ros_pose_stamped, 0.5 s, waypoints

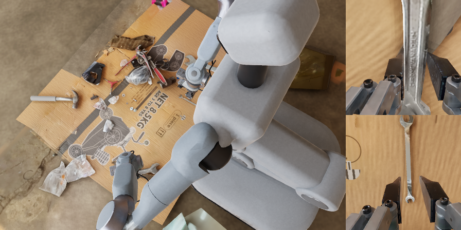R 195 -120 70, -1 1 -100, 0 -100 -1, 23. L 228 372 26, -3 3 -100, 71 -70 -4, 25. Camera 16 368 1450, 15 -24 -96, -85 -53 0
right_pose: {position: {x: 0.1950, y: -0.1200, z: 0.0705}, orientation: {x: -1.000, y: -0.002, z: 0.005, w: 0.007}}
right_gripper: {position: 0.0225}
left_pose: {position: {x: 0.2280, y: 0.3718, z: 0.0262}, orientation: {x: -0.922, y: -0.386, z: 0.009, w: 0.020}}
left_gripper: {position: 0.0246}

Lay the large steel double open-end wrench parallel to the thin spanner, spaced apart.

right_pose: {position: {x: 0.1952, y: -0.1199, z: 0.0707}, orientation: {x: -1.000, y: -0.002, z: 0.005, w: 0.006}}
right_gripper: {position: 0.0233}
left_pose: {position: {x: 0.2269, y: 0.3735, z: 0.0602}, orientation: {x: -0.922, y: -0.386, z: 0.009, w: 0.018}}
left_gripper: {position: 0.0000}
